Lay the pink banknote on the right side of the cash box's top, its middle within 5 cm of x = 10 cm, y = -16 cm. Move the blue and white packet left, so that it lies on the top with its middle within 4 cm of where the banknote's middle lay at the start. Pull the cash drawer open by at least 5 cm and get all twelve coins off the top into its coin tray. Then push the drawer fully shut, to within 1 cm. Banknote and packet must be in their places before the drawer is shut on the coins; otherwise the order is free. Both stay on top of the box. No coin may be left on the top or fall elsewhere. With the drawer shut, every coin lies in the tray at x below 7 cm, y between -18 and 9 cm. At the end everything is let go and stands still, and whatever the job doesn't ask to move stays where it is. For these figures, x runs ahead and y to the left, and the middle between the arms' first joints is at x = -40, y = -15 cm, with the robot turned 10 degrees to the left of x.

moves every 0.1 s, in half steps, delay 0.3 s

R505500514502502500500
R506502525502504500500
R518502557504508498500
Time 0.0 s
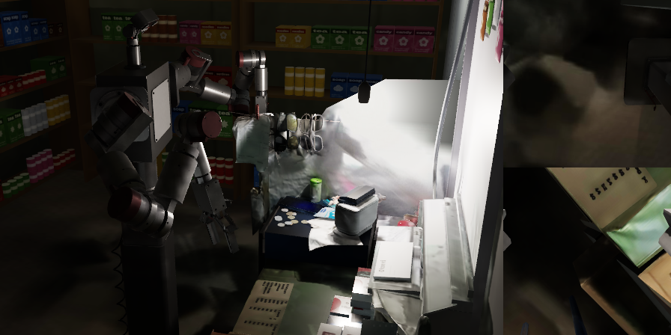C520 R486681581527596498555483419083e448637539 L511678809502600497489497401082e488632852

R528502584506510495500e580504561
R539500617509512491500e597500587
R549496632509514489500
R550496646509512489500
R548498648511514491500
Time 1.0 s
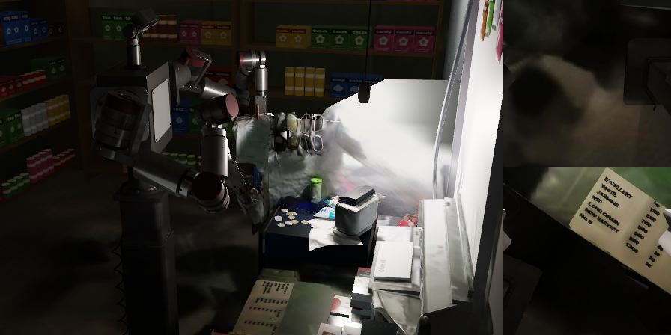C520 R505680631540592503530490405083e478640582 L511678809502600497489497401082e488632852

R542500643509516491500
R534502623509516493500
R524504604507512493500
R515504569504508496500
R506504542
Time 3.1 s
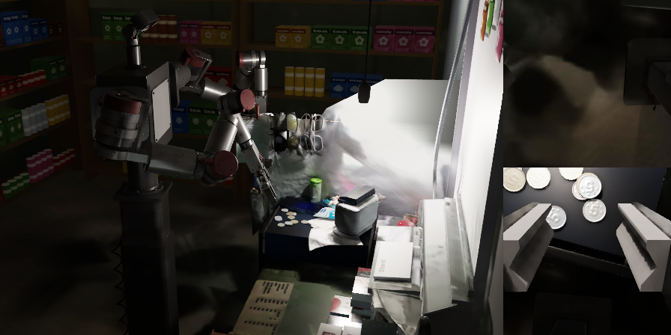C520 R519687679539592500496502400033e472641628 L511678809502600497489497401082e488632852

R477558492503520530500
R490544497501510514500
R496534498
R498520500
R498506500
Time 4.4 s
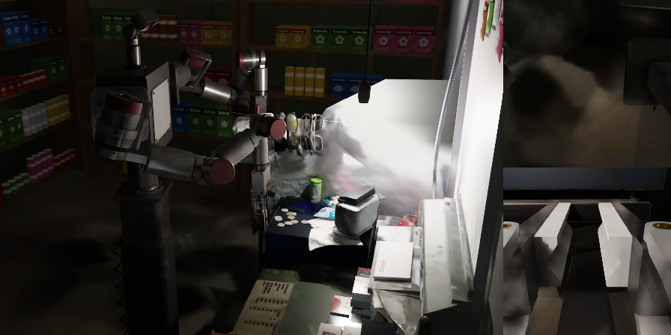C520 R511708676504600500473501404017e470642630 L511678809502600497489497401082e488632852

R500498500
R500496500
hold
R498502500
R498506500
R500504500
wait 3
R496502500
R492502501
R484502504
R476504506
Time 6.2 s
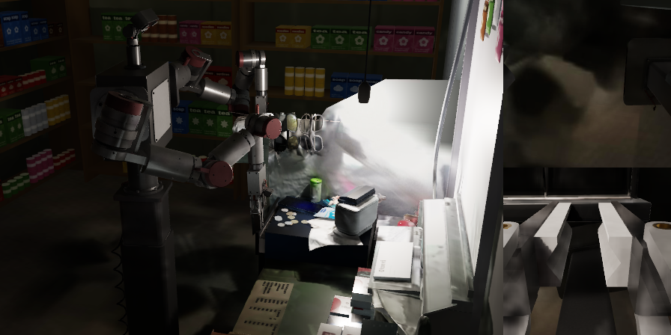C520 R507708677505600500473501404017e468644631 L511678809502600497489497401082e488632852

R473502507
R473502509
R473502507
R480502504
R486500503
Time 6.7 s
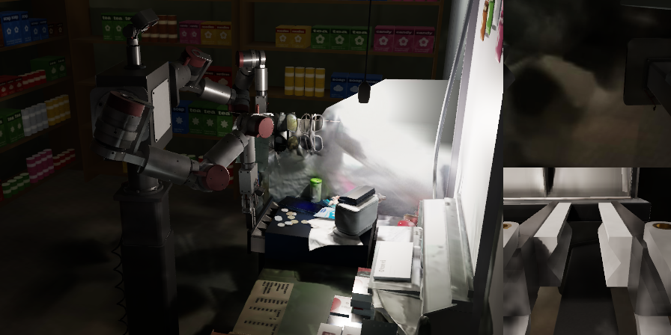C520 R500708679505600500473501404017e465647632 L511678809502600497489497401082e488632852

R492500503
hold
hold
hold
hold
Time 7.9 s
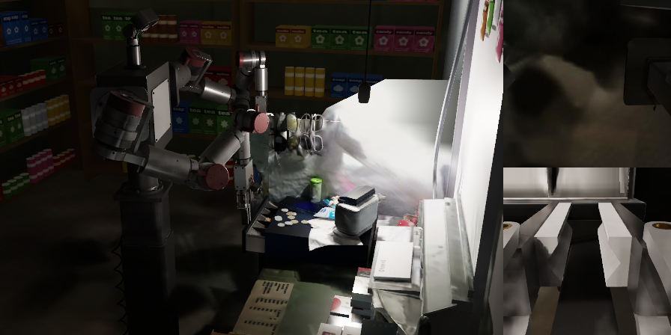C520 R497705680506600499474501404017e464646633 L511678809502600497489497401082e488632852

R614492535494484462500
R616490535494484462500
R616490537494484462500
R599492531495488466500
R579494525496490474500
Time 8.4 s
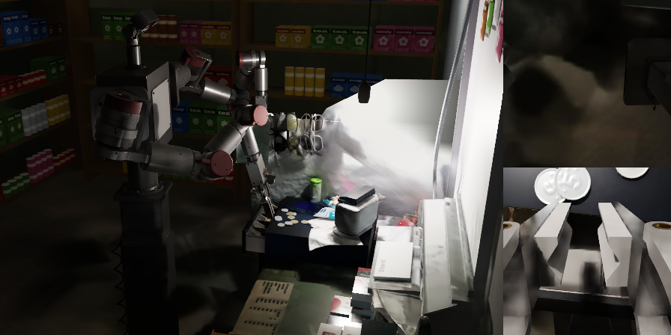C520 R521702687532595497484503401017e466641637 L511678809502600497489497401082e488632852

R552502517496492482500
R527508511499496490500
R511516507
R502524502
R500516500
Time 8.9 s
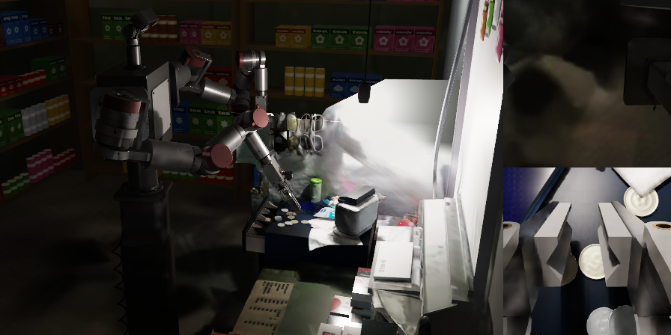C520 R542701694554584498495501400017e465639640 L511678809502600497489497401082e488632852

R500506500
hold
hold
hold
hold
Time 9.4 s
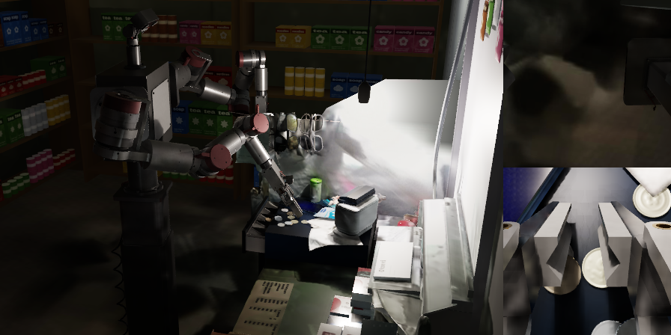C520 R543704694554584498495501400017e464640640 L511678809502600497489497401082e488632852

hold
R500504500
R500506500
R500504500
R500504500
R500506500
R500504500
R500500500
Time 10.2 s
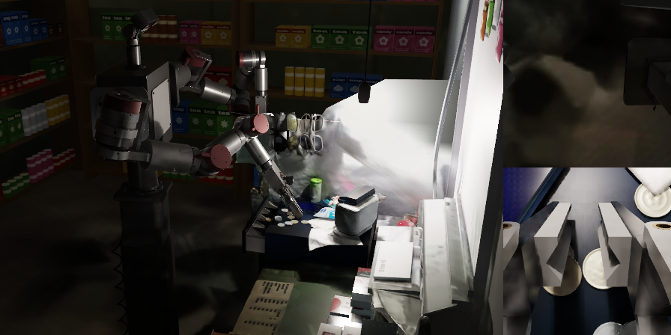C520 R543705694555584498495501400017e464640640 L511678809502600497489497401082e488632852

hold
R500500498
R498498498
hold
hold
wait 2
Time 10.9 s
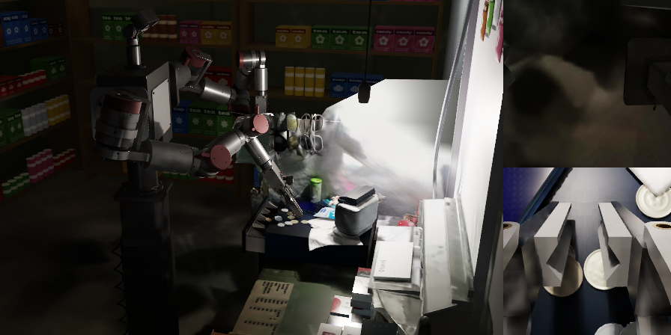C520 R543705695555583498496501400017e464641640 L511678809502600497489497401082e488632852

R494502503
R489504507500498500500
R479502514500494500500
R471502517500494500500
R466504519500494500500
R464502520500494500500
R466502519500494500500
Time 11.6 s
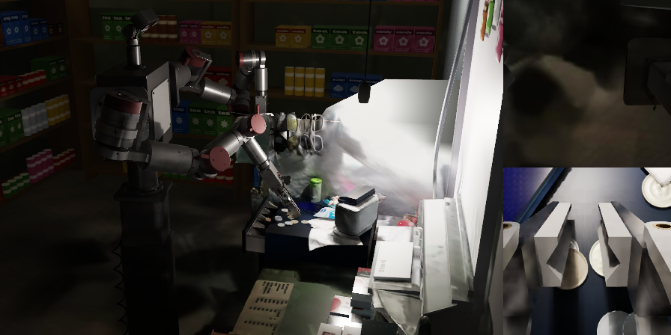C520 R540705696555583500498501400017e463642640 L511678809502600497489497401082e488632852

R466502519500494502500
R466502521500494502500
R468500519500494500500
R468500519500492500500
R466502519500494500500
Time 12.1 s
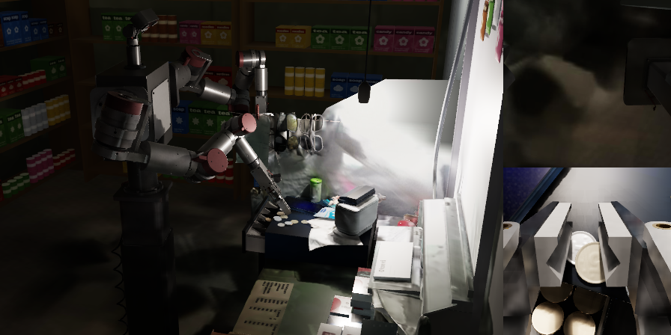C520 R532705701556583503503501400017e461644640 L511678809502600497489497401082e488632852

R471500517500496500500
R477496514500494500500
R489482507
R500472500
R527478483500502500500
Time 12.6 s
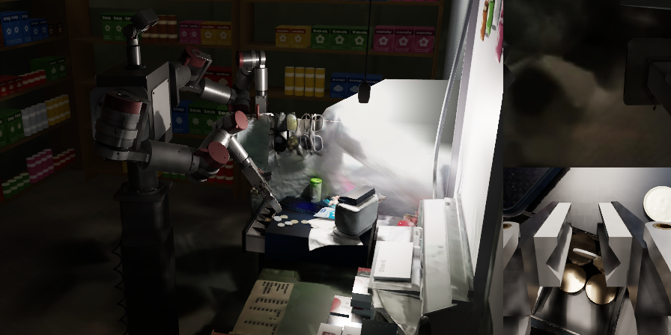C520 R524705706555583505509501400017e463643639 L511678809502600497489497401082e488632852

R545488469500504500500
R568496451500506500500e512504479
R579498442500508500500e512506477
R562506452500508500500
R543508468
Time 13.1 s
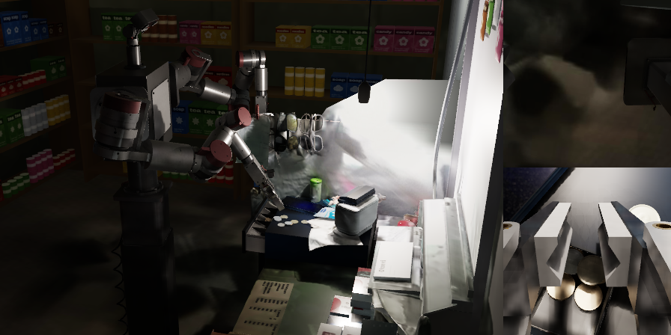C520 R529701702555583505508500400017e466642637 L511678809502600497489497401082e488632852

R523518484
R507528493
R490520497e478520506
R478510498e475522506
R464506501
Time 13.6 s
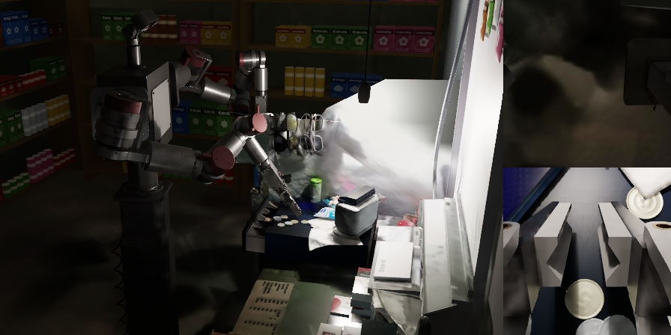C520 R541703693555583503504501400017e468643633 L511678809502600497489497401082e488632852

R460504500
R458502498
R458502498
R458504498
R458502498
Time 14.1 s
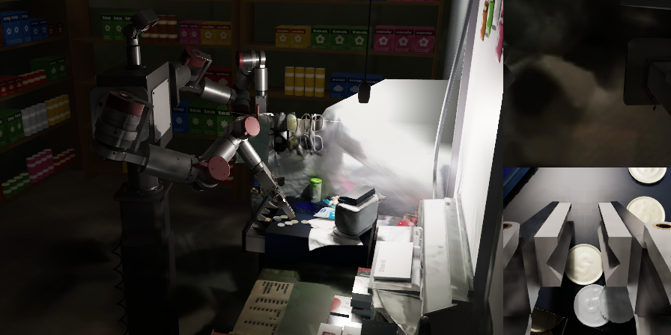C520 R535705693556583503505501400017e463648633 L511678809502600497489497401082e488632852

R458502498
R458504498
R466500499
R472498499
R488484499
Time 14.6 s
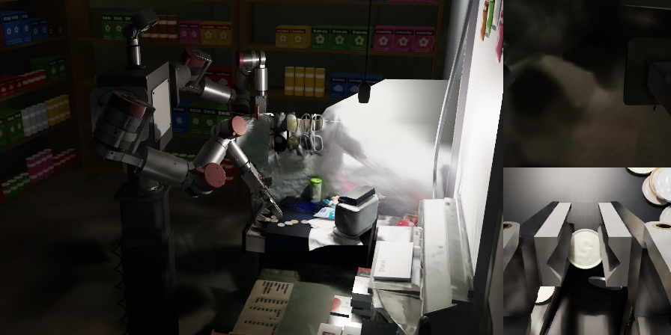C520 R524705692556583503505501400017e460653632 L511678809502600497489497401082e488632852

R500470500
R530474495500498500500
R557486488500494500500
R592490475500492500500
R616490471502490500500
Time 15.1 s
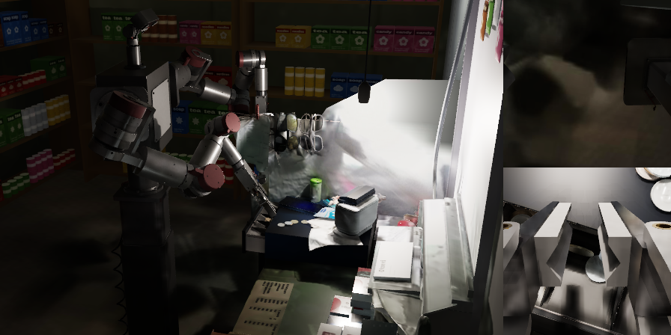C520 R520702692555584503505500400017e460653631 L511678809502600497489497401082e488632852

R614488471502492500500e536476476
R604488472500492500500e529474487
R571492481
R543496488502498500500
R520496496
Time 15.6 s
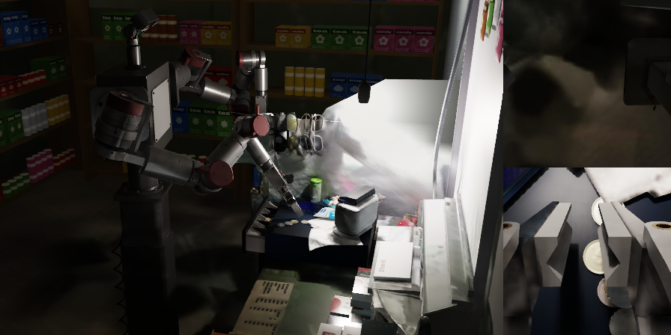C520 R545700686554584508515500401016e468647626 L511678809502600497489497401082e488632852

R506498497
hold
hold
R500502500500506500500
R502502498500510500500
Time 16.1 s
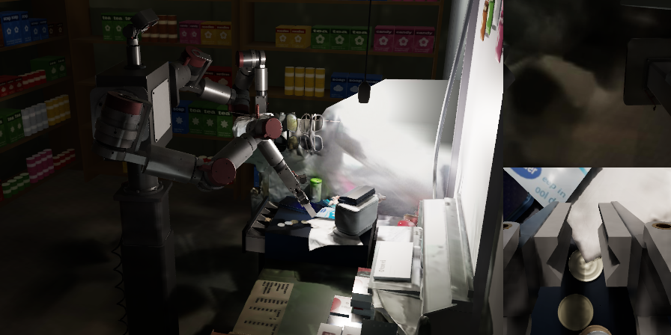C520 R553699684554584509516500401016e471644625 L511678809502600497489497401082e488632852

R500506498498520498500
R500508498500530498500
R498512502500524500500
R498516504498518500500e484484542
R498520504498510500500e483494530
R497524506
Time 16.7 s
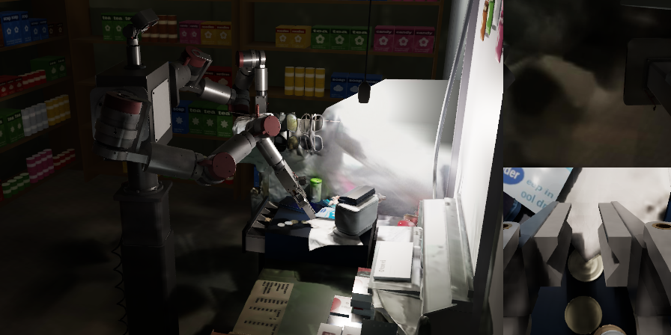C520 R553701683555584500498501400016e470642630 L511678809502600497489497401082e488632852

R488518503
R478510502
R466504503
R460502502
R458504502
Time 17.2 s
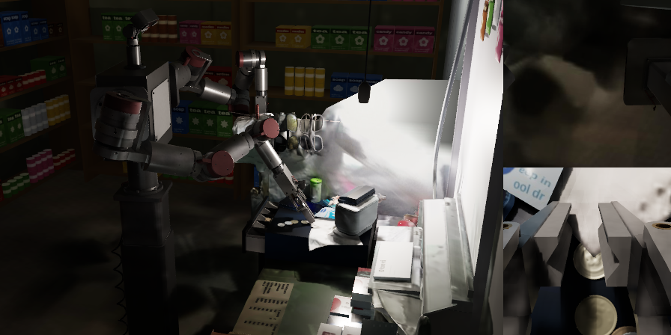C520 R552705684555584496492501400016e467642635 L511678809502600497489497401082e488632852

R458504502
R456502504
R456502504
R458504504
R458504504
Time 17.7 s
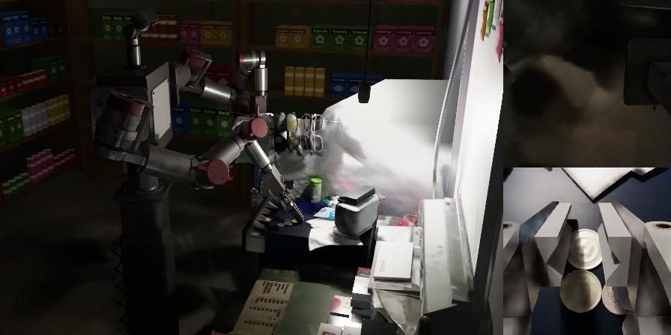C520 R542705684555583496492501400016e463648634 L511678809502600497489497401082e488632852

R456502504
R454502504
R456502504
R458502504
R458502504
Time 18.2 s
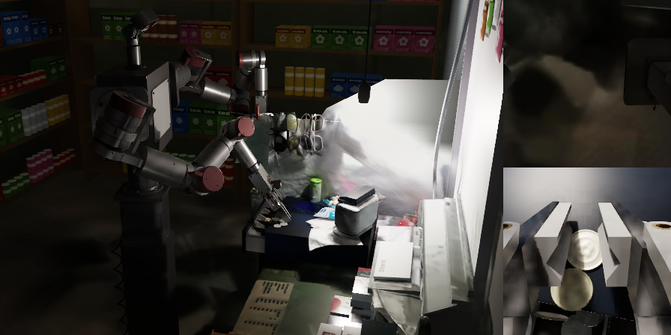C520 R531705685555583496492500400016e458652634 L511678809502600497489497401082e488632852

R458504504
R466502503e497506494
R472500503e505502493
R490482501
R502466498
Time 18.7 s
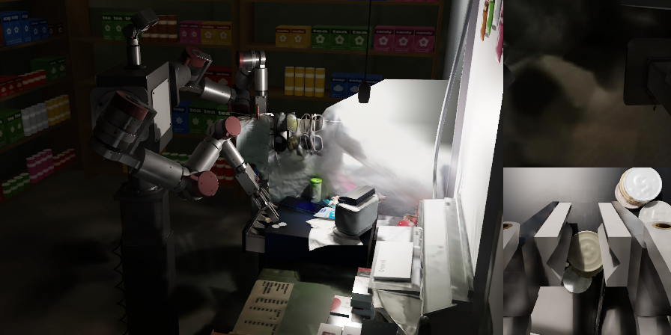C520 R521705686555583496492501400016e454655634 L511678809502600497489497401082e488632852

R535472487502490500500
R562484474502480500500
R582490458500476498500
R596490453500474498500
R575492461500482500500
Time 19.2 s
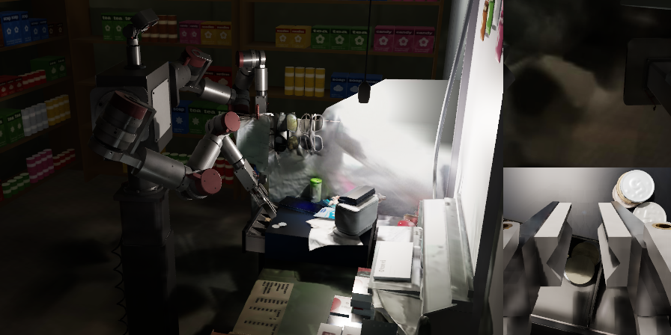C520 R522701685554584499499500400016e457654631 L511678809502600497489497401082e488632852

R547494471502490500500
R523496488
R507500493
hold
hold
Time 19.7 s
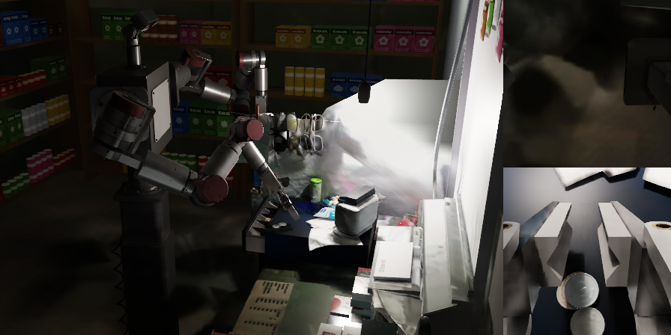C520 R539699676554583509516500401016e466654618 L511678809502600497489497401082e488632852

R498502498500508500500
R496502496500514500500
R487504491498530500500
R481506486498546500500
R475504486500552500500
R474504484500556500500
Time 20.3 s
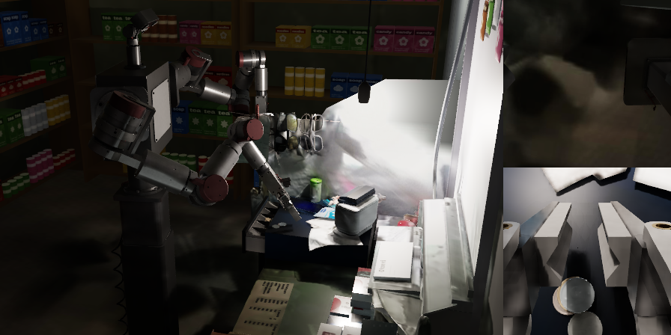C520 R539699675555583505507501400016e465653620 L511678809502600497489497401082e488632852

R479506490498546500500
R486504497498532500500
R492516499500516500500
R496528502
R486524505
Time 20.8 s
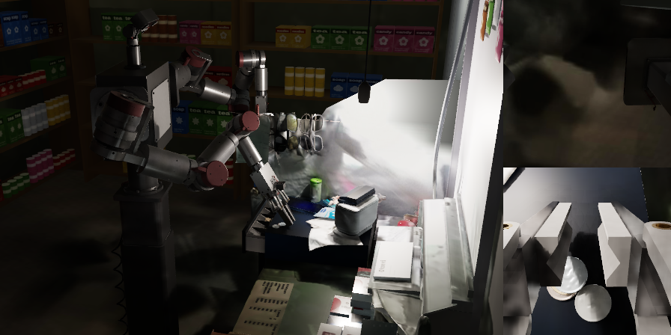C520 R534702670551584479461501408016e462648634 L511678809502600497489497401082e488632852

R477510510
R469502515
R462502520500496500500
R460502522
R460504522
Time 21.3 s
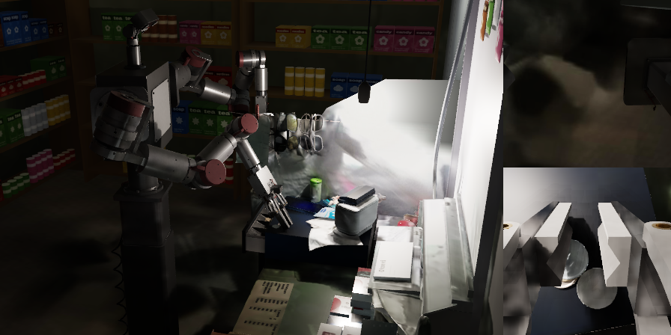C520 R531705671550583477457501410016e460648637 L511678809502600497489497401082e488632852

R460502522
R460502522500496500500
R500500500500500500500
R500500500
R498496496
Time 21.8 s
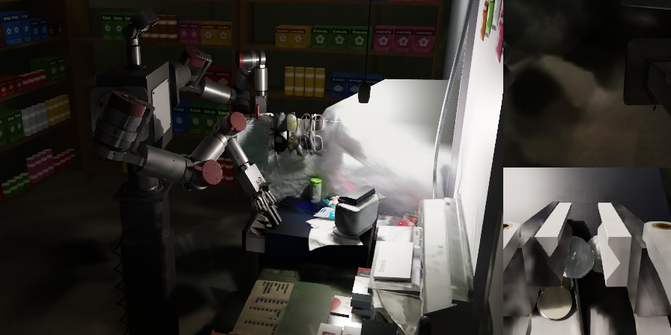C520 R522705676551583478458502409016e456650639 L511678809502600497489497401082e488632852

R498494496
hold
hold
hold
R500488500
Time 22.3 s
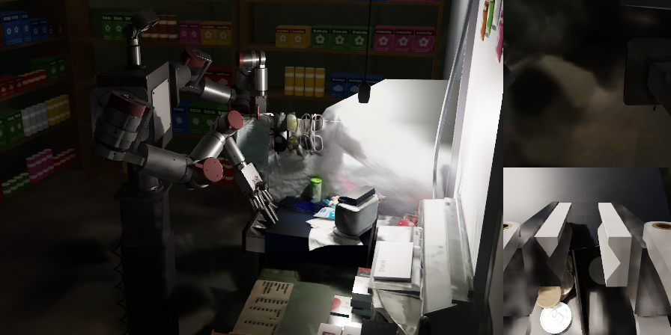C520 R520704677551583478459501409016e457649639 L511678809502600497489497401082e488632852

R502474500
R525476508501490494526
R544482514501482490526
R576486521498470482517
R605488530496458476500
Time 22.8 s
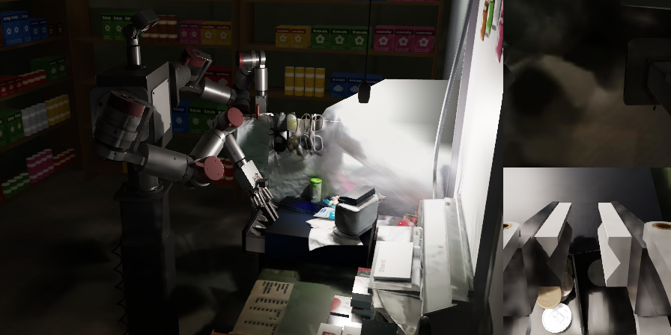C520 R521701677552583479460502409021e458649638 L511678809502600497489497401082e488632852

R618492531497454472500
R623490530497452470500
R619492527497456472500
R615490527499458474500
R596502513498472484500
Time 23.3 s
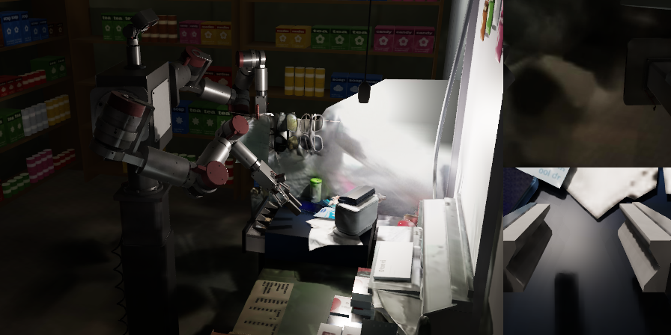C520 R545697686572570500495504400041e463652628 L511678809502600497489497401082e488632852

R578512500499486492500e506496495
R554512501500494496500e495498513
R534516501
R516506502
R504498502
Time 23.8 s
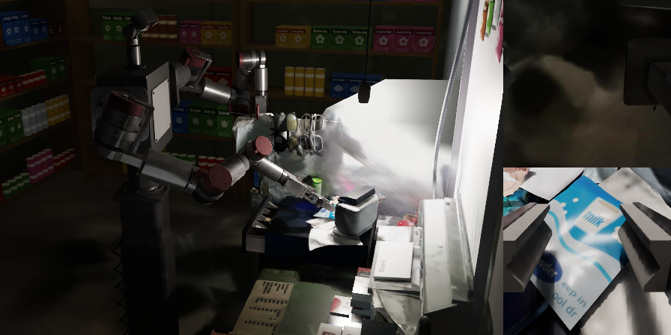C520 R570697691580557519524500403041e468652618 L511678809502600497489497401082e488632852

hold
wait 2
R500510500
R500520500
R500526500
R498526502
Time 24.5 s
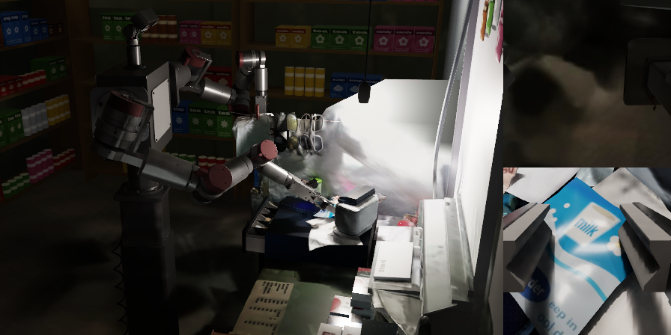C520 R573699691580557520523501403041e468652619 L511678809502600497489497401082e488632852

R498516498500496500500
R498506496500494500500e487514491
R497504488500488500500e488520475
R493506487500484502500
R494506478500478502500
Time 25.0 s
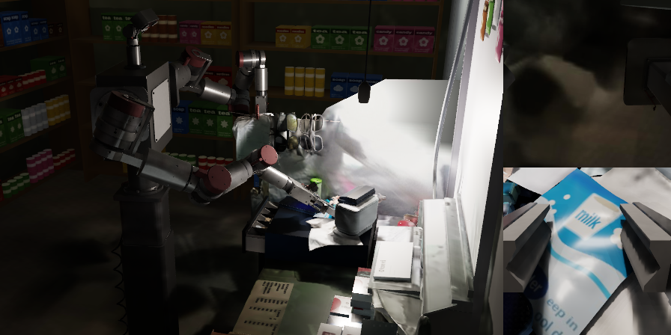C520 R573702692580556522526501403042e467653618 L511678809502600497489497401082e488632852

R494504475500472502500
R489504467502468502500
R485504467502464502500
R479506468502464502500e500498418
R477504466502466502500e499496428
